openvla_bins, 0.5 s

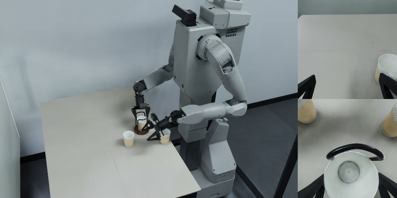R -47 130 1966, 11 99 1, -96 11 -24, 72. L -17 210 1747, -87 48 -7, -35 -51 78, 89. Camera 1317, 0 -83 -56

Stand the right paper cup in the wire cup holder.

124 127 127 128 128 128 199 128 128 128 128 128 128 252
